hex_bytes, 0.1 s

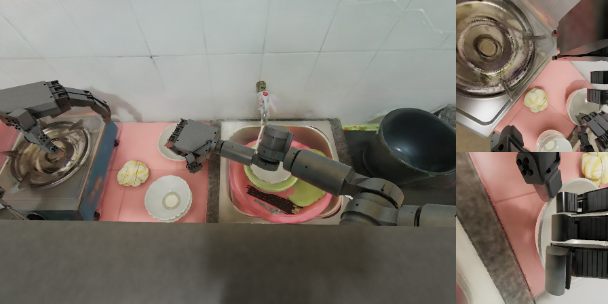R -150 642 341, -19 98 -5, 59 7 -81, 0, tips -61 -83 121, -59 -91 115, -31 -90 88, -6 -90 64. L -422 480 328, 11 93 -34, 42 27 87, 123, tips -62 50 146, -92 188 127, -71 215 121, -11 105 32. Base. Head 0 60. Camera 700, -2 87 48, 100 2 0

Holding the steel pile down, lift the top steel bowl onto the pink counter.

7F380481F7FF7F87FEFFF8008008008008008008008008008008008008008008008008008000A1800800800800800800800800800800800800800800800800800
